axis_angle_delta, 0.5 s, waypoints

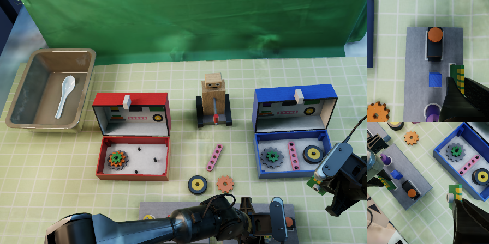R 225 -241 161, 28 32 -91, 77 -64 1, 4. L 132 -101 60, 2 -41 -91, -100 -2 -1, 19. Camera -2 5 851, 49 10 -87, 5 -100 -8

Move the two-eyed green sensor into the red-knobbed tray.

right position: 0.0 0.0 0.0; rotation: 0.10 0.43 -0.90 0.3; gripper: 0.0
left position: -0.1 -0.2 -0.5; rotation: -0.49 0.87 0.03 0.7; gripper: 1.9
